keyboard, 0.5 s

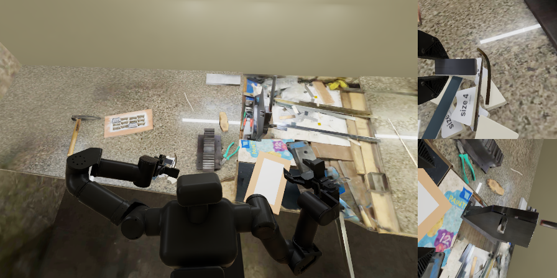R 385 1026 412, -32 57 75, 91 -3 41, 103. L -295 1213 513, 0 84 54, -32 51 -80, 23. Camera 1289, -2 88 47, 100 2 0

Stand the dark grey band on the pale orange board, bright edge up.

L> r30 w1 x9
